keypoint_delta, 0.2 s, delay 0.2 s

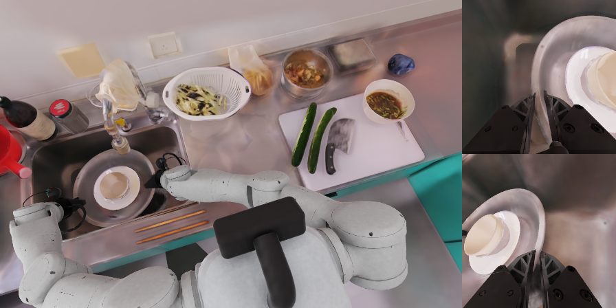R -310 1053 349, -58 74 33, 77 36 53, 7. L -597 1055 246, -4 89 45, 97 -8 24, 16. Camera 1140, 0 92 39, 100 0 0

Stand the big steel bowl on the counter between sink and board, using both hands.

R507444497489488501476486493 L495446494509490510540493519
